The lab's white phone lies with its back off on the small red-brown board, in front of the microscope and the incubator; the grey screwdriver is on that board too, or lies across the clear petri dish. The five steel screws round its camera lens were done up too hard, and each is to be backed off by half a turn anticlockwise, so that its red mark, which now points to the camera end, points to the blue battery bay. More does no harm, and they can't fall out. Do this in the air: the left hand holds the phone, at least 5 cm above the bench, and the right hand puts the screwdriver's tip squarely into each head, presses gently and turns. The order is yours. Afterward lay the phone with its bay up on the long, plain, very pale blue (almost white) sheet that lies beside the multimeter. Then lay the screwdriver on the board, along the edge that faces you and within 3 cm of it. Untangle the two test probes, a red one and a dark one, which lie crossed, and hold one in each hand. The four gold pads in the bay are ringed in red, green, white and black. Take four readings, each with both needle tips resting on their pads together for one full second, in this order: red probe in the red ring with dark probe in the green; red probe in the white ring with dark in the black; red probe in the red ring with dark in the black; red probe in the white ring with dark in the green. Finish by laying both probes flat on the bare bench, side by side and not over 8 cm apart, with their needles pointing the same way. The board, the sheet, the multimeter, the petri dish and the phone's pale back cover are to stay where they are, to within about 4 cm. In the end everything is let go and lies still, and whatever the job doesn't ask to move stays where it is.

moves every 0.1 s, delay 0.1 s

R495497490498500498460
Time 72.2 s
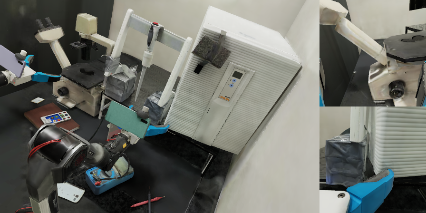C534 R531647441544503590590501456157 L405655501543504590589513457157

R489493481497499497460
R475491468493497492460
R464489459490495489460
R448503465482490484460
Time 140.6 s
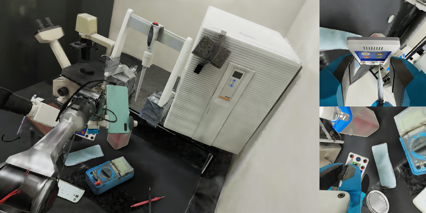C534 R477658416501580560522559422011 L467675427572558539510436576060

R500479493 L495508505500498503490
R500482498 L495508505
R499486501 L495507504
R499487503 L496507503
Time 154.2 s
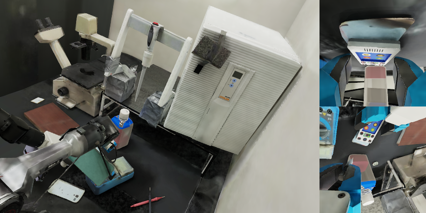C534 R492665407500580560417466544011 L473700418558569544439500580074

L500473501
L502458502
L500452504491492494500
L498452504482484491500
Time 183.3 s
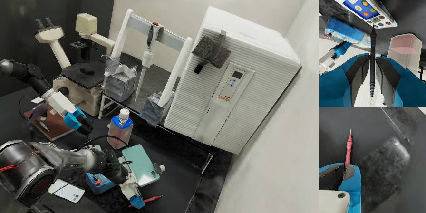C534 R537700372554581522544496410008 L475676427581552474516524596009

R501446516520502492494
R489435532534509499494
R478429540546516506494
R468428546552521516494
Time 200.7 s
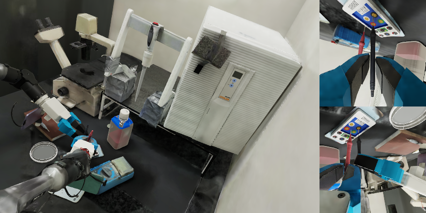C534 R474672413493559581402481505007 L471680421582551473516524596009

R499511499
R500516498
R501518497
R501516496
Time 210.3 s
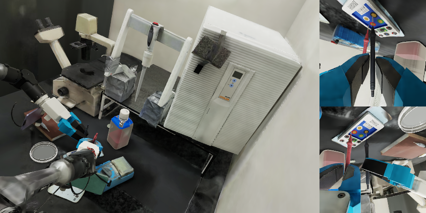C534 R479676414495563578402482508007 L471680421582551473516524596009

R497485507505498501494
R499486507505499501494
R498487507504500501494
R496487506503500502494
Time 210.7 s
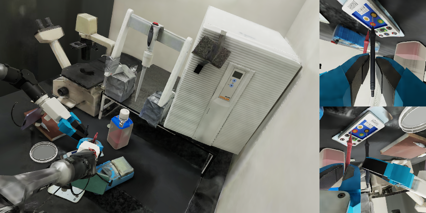C534 R479675414494562579402483506007 L471680421582551473516524596009

R497487506503500502494
R498487506503500502494
R497487507503500502494
R497487507503500501494
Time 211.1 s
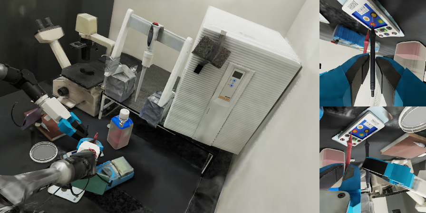C534 R479675414494562579402482507007 L471680421582551473516524596009

R498488506503500501494
R499491504
R499495502
R499497501
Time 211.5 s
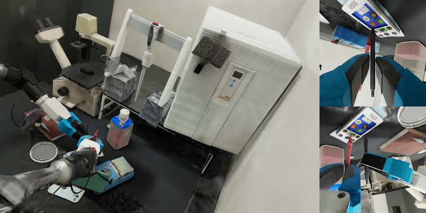C534 R479673415494560580402481507007 L471680421582551473516524596009

hold
hold
hold
hold
hold
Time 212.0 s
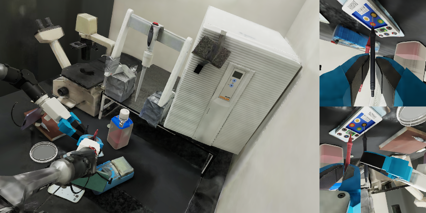C534 R479673415494559580402481506007 L471680421582551473516524596009

R500502500
R500505500
R500508500
R500512499
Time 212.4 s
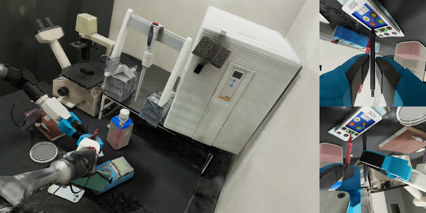C534 R478672416493558581402482505007 L471680421582551473516524596009

R501517497
R503519496
R504517496
R503515495
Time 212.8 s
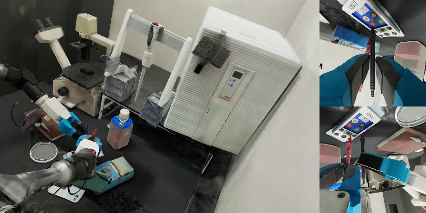C534 R477674416492558581402481504007 L471680421582551473516524596009

R503513496
R504512496498502500494
R504510496
R504510496
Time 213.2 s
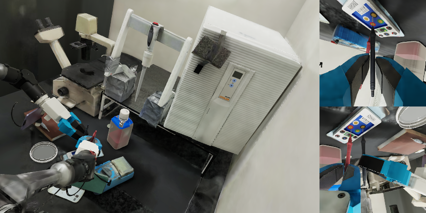C534 R478675416493558581402481504007 L471680421582551473516524596009

R504510497497501501494
R503509497
R502508497
R502505498
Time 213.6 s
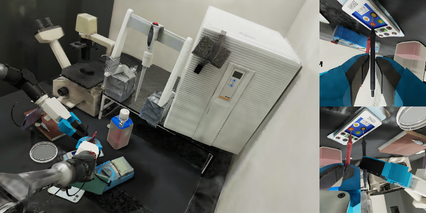C534 R478676416493558581402481505007 L471680421582551473516524596009

R501505498
R501504498
R501504498
R500504498
R500504499
R500503499
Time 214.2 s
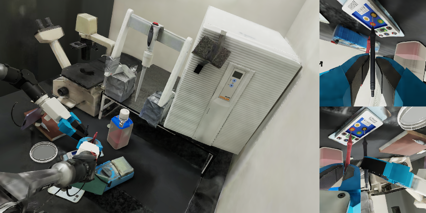C534 R478676415493559581402481506007 L471680421582551473516524596009

R500502499
hold
R500495501 L501493501
R501488502 L502487501
R500483502 L501482500
R499478502 L502476499
R498479503 L502477498
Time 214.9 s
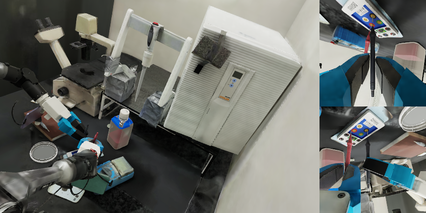C534 R479676415494561579402482506007 L471680422581553473515525596009

R497481504504500500494 L503478497501500497492
R497482506504500500494 L504477496501501496492
R497483506504500500494 L505477496500501496492
R496484505504500500494 L506477497500500496492
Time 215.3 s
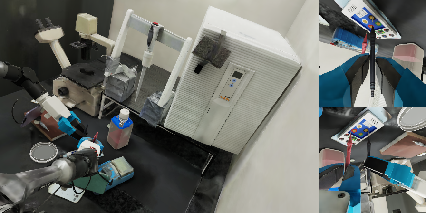C534 R479675414493563578402481507007 L470680422580555474515525596009

R495483504505500500494 L508477498500500496492
R491487501504500500494 L511480501500501496492
R488491498503500500494 L513485504500501496492
R488496496 L512492505
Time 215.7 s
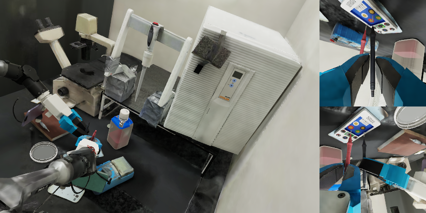C534 R477673414492561579402481505007 L472677423581553474515524596009

R491500496 L510498504
R496498498 L508498501
R500496500503502499494 L506495500
R502494502503502499494 L505492499
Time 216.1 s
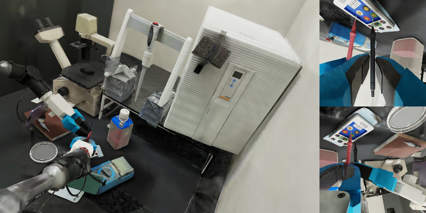C534 R473674412492561579402480505007 L474678425580553474516524596009

R502493503503502499494 L505492498
R502493503 L505492498
R502494502 L505492498
R502495501 L504493499
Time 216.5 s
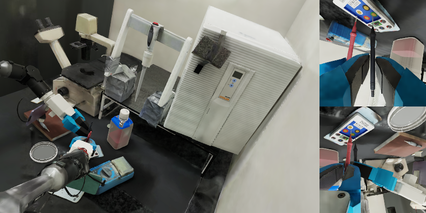C534 R474673412494560580402481506007 L474677425581553474516524596009

R500497501 L502495499
R500498501 L501498499
hold
hold
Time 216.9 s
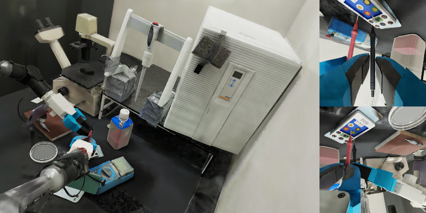C534 R474673413494559580402482506007 L475676424581552473516524596009

hold
R499502500 L500502500
R499504500 L500504500
R500507500 L500507500
R500508501 L499509500
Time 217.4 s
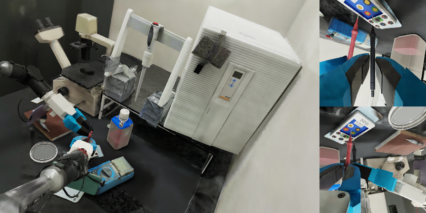C534 R474673413494559581402481507007 L475676424582551473516524596009

R500510501 L499512500
R499512500 L498514501
R499511499 L498514502
R498509498 L497512503
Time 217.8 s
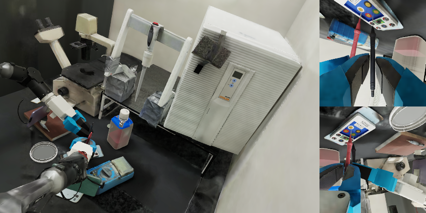C534 R474675413494558581402481507007 L475678423582551472518524595009

R498507498 L497509504
R498505499 L498507504
R499504499 L498506505
R499504499 L498506505
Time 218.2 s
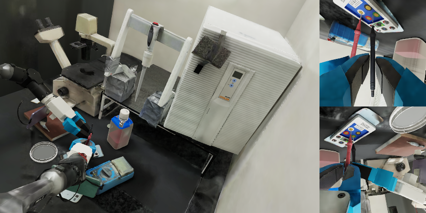C534 R474676412495558581402481507007 L475679423581551472518524595009

R498504499 L498505504
R497504499 L498505503
R498504499 L498504503
R499504499 L498504503
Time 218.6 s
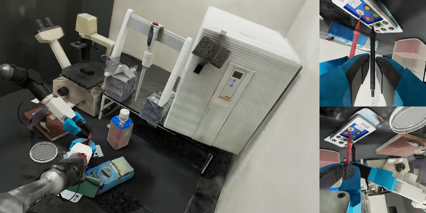C534 R474676413495558581402481507007 L475680423582550472517525595009

R499503499 L498504502
R498502499 L498504502
R498502499 L498503502
R498502499 L499503502
R499502499 L499503501
R498501499 L499503501
R498501500 L499502501
L499502500
L499502500
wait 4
L501495500
L501489500
L501483500
